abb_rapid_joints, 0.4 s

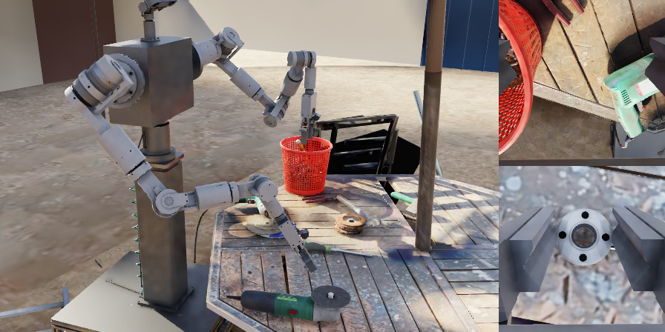R joints 133 -84 -116 -61 23 64 8, 564 -115 48, 44 25 -86, 51 -86 1, 36. L joints 49 69 -83 -110 -49 138 -50, 398 460 287, -1 -3 -100, -2 -100 3, 74. Camera 901 -1614 948, -32 88 -34, 94 34 0
T_ROB_R: MoveAbsJ [132.7,-84.3,-115.7,-61.0,23.2,63.6,8.2], vmax, fine, tool0;
T_ROB_R: g_MoveTo 35.5;
T_ROB_L: MoveAbsJ [49.0,69.1,-82.8,-109.8,-49.5,137.8,-49.8], vmax, fine, tool0;
T_ROB_L: g_MoveTo 74.2;

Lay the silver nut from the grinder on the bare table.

T_ROB_R: MoveAbsJ [131.0,-87.6,-118.6,-60.4,22.0,60.8,8.2], vmax, fine, tool0;
T_ROB_R: g_MoveTo 30.6;
